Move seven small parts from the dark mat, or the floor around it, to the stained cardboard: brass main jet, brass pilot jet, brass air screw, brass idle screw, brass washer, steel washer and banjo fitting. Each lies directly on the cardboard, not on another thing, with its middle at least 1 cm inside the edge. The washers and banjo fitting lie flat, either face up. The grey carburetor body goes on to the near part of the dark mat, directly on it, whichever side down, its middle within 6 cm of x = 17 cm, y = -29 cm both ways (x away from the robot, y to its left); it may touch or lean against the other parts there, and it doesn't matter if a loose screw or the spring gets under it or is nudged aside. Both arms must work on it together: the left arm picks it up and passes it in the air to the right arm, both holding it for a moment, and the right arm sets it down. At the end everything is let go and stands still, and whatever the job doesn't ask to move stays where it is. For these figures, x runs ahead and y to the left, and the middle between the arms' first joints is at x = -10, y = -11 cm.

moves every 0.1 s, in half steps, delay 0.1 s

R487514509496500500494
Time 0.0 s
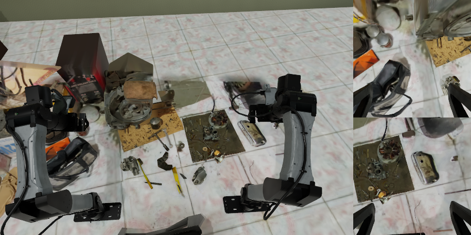C555 R583664365499590543600501501099 L395662358499589546600500502098

R474528520492500499494
R459546533488500501487
R452558542486502501490
R456556542486506499494
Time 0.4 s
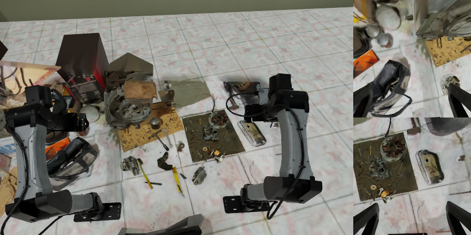C555 R577668367497592539600502503086 L395662358499589546600500502098

R456554544488508497488
R456554546488508497488
R456556544488508499494
R454560546488508499489
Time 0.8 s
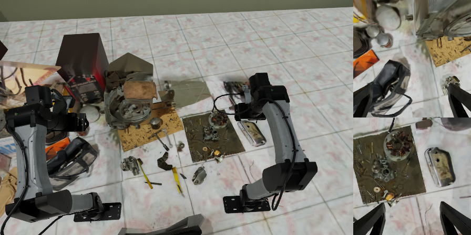C555 R569677374497595530600502504072 L395662358499589546600500502098

R452560544486508499489
R450558544488506497494
R450558544486506497488
R450552548490506497489
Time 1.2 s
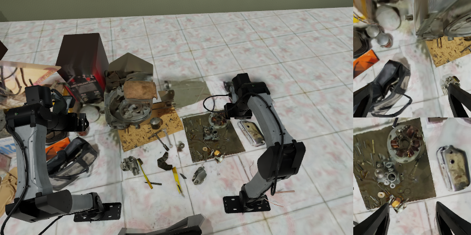C555 R560689381498598519600501502056 L395662358499589546600500502098

R452544548490506499494
R450546548490506499488
R448546546490506499488
R446548544488504499494
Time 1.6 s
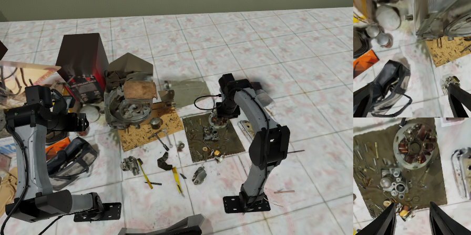C555 R552698388499599512600501501039 L395662358499589546600500502098

R446552542486504499489
R446552540486504499489
R447554532484504499494
R448556526482502498492
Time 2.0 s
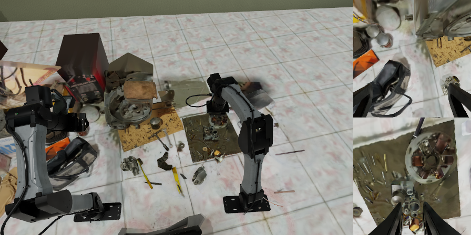C555 R544706396500600508600500500029 L395662358499589546600500502098

R450556522482502498492
R461546513482502498500
R467540505486502499500
R474532500488502499500
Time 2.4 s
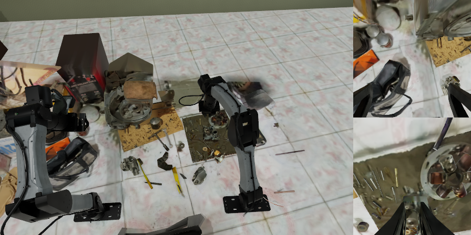C555 R537715402500600503600500500021 L395662358499589546600500502098

R476530498492502499500
R478526498492502499500
R480526498494502499500
R482522500
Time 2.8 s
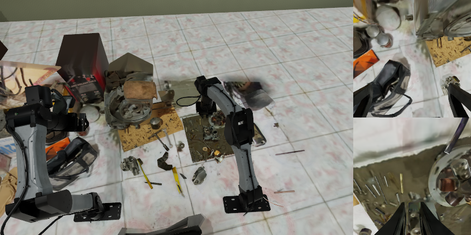C555 R534719404501600501600499499021 L395662358499589546600500502098

R484520499
R484520501
R482520502
R482520504
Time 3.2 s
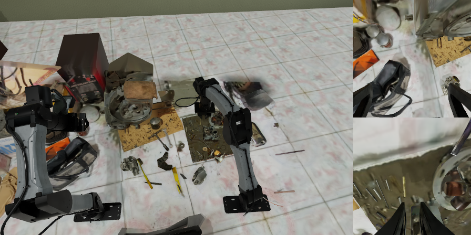C555 R533721404501600500600499499021 L395662358499589546600500502098

R484518503
R488514499
R490508495
R492506495
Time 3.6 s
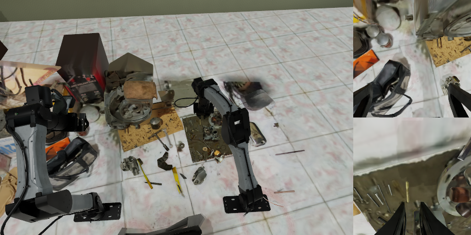C555 R531723405501600500600499499021 L395662358499589546600500502098

R492506495
R493506493
R493506493
R493506493
R493506493
R493506493
R493508493
R493506493
R493506493
R493506493
R493506493
R493506493
R493506493
R497506494
R500504496
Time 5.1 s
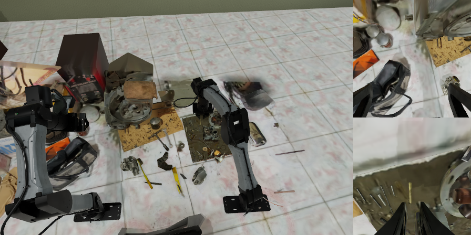C555 R530724405500600500600500499021 L395662358499589546600500502098

R502502496
R502502496
R502502496
R502502496
R502502496
R502502496
R502502496
R500506496
R498512496
R498518496
R498518496
R497522494498502500500
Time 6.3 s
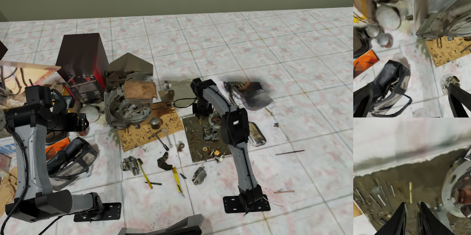C555 R530725405501600499600499499021 L395662358499589546600500502098

R494524496
R494526496
R494522497
R496518500
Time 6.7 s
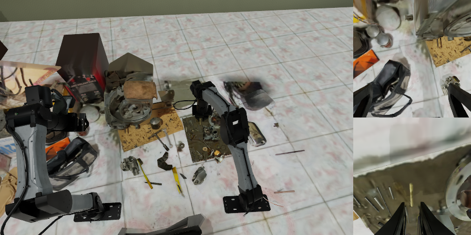C555 R530728404501600498600499498021 L395662358499589546600500502098

R496520502
R498520500
R498520500
R498524500
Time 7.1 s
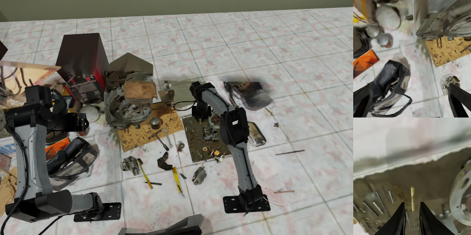C555 R529729404501600499600499498021 L395662358499589546600500502098

R500524498
R500524498
R498524500
R498526500
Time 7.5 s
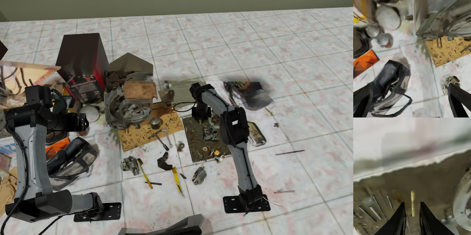C555 R529732404501600499600499498021 L395662358499589546600500502098

R498528500
R500500500
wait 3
R500500502502500500479
R500500502502500500479
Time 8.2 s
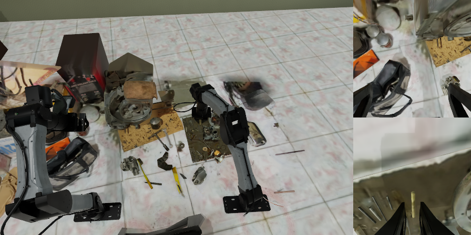C555 R529732404500600499600500498014 L395662358499589546600500502098

R502502502500500500494
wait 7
R502480500502502500498
R502462500502504502497
R500444500507516509497
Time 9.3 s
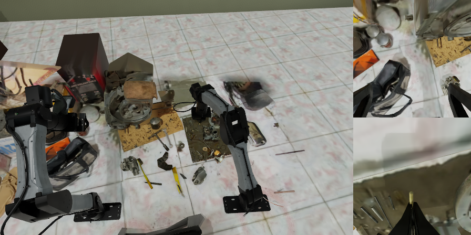C555 R529731404499600499600500498003 L395662358499589546600500502098

R498434500513528517498
R488434497516538521498
R478426502522544528498
R457434514528546530497
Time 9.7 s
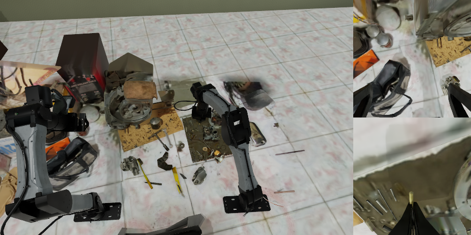C555 R528728403496600500599504486003 L395662358499589546600500502098

R442450519528548530497
R434466520527550532497
R422472517527548532497
R420468519529548533498
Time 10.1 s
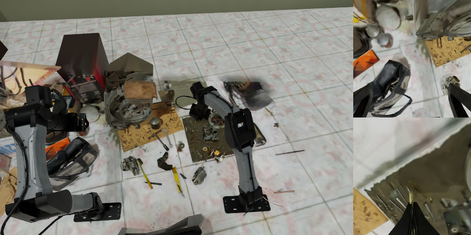C555 R522727403486598511592517465003 L395662358499589546600500502098

R424458526533548535498
R433452530535550535498
R441450531535550535498
R445450533535550535498
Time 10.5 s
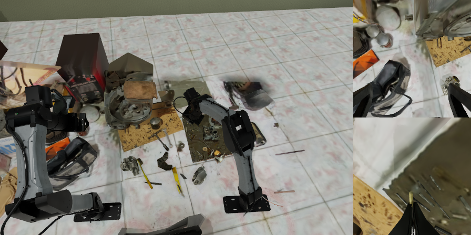C555 R512729403479595522580530448003 L395662358499589546600500502098

R447450534535550533497
R449448534535552533497
R449446534537552533497
R451446534537552533497
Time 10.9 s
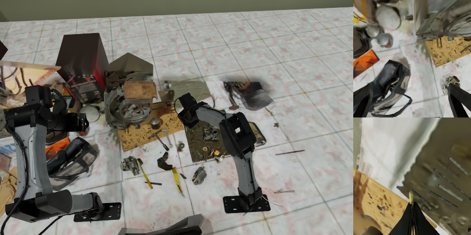C555 R504730404475589538560545434003 L395662358499589546600500502098

R453444532537552533498
R459446535537550533498
R465452533535548531498
R477466532528536524498
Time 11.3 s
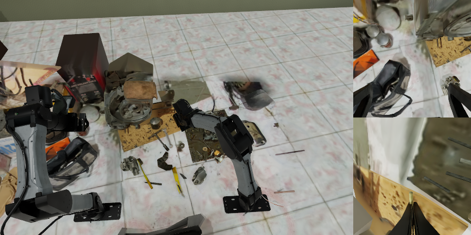C555 R497731405475581552540558429003 L395662358499589546600500502098

R485478533523526518497
R493496530517516511497
R498518524512510505498
R501518514510506503498
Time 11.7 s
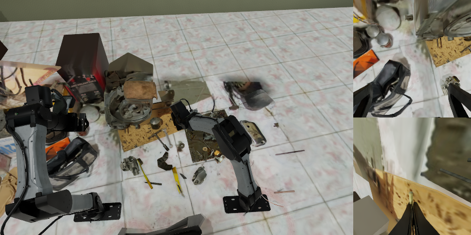C555 R494730409474576559530565430003 L395662358499589546600500502098

R503506510508506503498
R506502504506504501498
R508502503504504498498
R508502503504504498516
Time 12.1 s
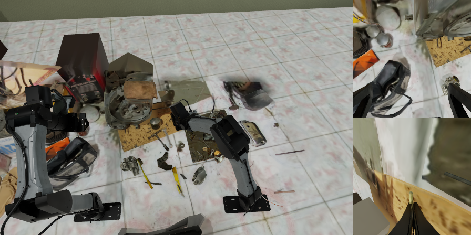C555 R493731410473575561528567431003 L395662358499589546600500502098

R508502503504504498516
R508504501504504498513
R511512493
R511512493
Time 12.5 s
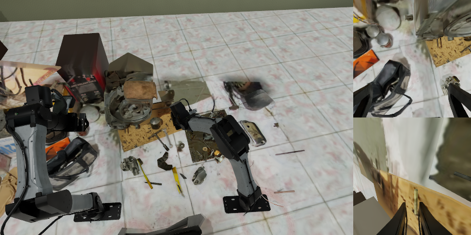C555 R493729411473573563527569432019 L395662358499589546600500502098

R513514491
R513490493
R513466493
R513446485499502494500
R516426479499500494500
R516418477501486490500
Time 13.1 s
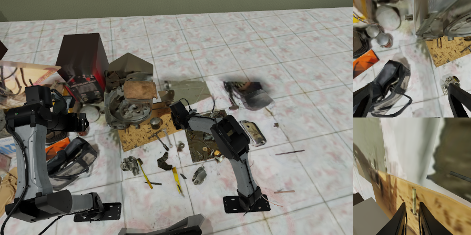C555 R494729410475575561528566430019 L395662358499589546600500502098

R509410483503470488500
R505416484505458484500
R508430481504452482500
R514444473502448480500
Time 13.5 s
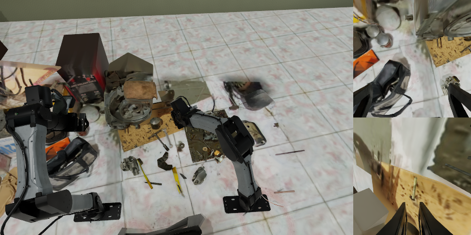C555 R495723406473579555541561433019 L395662358499589546600500502098

R519452467502446478500
R519452463502446480500
R517452461504444480500
R517454461504444482500
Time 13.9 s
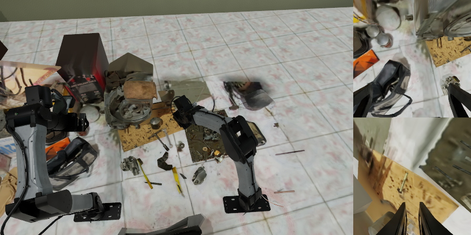C555 R498723401470585543566551444019 L395662358499589546600500502098

R519458461504444482500
R519460463504444482500
R519462463504444480500
R519460463504444482500
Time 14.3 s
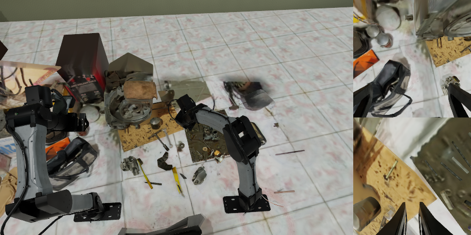C555 R502724395470590531583541461019 L395662358499589546600500502098

R519458465504444482500
R519458467504444482500
R518458471504444482500
R518460471502444482500
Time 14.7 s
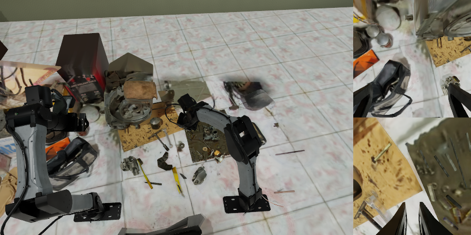C555 R504723390473594521594531483019 L395662358499589546600500502098

R521468470500446480500
R523478468498446480505
R523488466496446478505
R523496464494444475500
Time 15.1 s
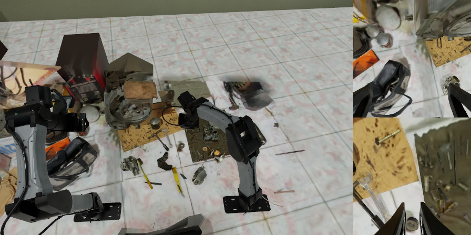C555 R506720387476596515597523504022 L395662358499589546600500502098

R525500466494444475500
R527500466494446473500
R527498464494446473500
R525498466494444473500
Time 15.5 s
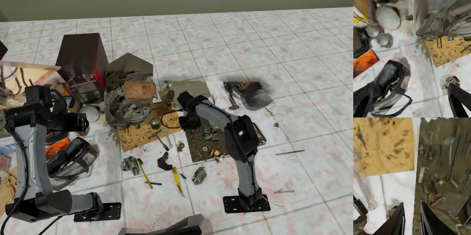C555 R509720384484598506595514527023 L395662358499589546600500502098

R523500468494444473500
R523504470494446473500
R522508472494448473500
R518510477498462482500
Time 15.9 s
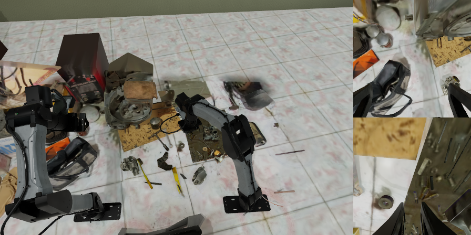C555 R512722380495600500585504552023 L395662358499589546600500502098

R513510483499476488500
R511510487501486492500
R511516487499492494500
R511518487500494496500
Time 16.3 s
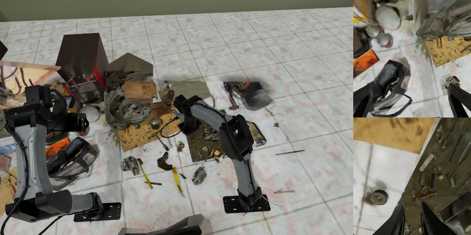C555 R513723379499600499581501559023 L395662358499589546600500502098

R507516489500494498500
R505510490
R502500496
R502498496
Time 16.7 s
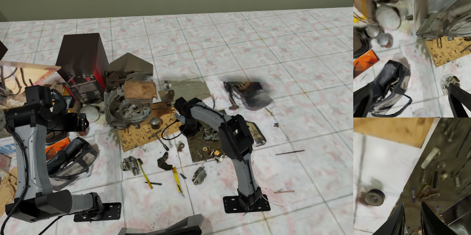C555 R513726378500600498580501560023 L395662358499589546600500502098

R503498494
R503498492
R505498492
R505498492
R505498492
R505498492
R505496492
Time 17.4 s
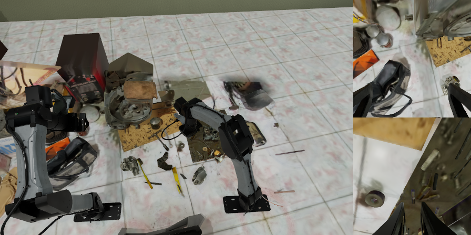C555 R513727378500600498580501560023 L395662358499589546600500502098

R503494494
R502492496
R502492496
R502492496
R500492496
R502492496
R500492498
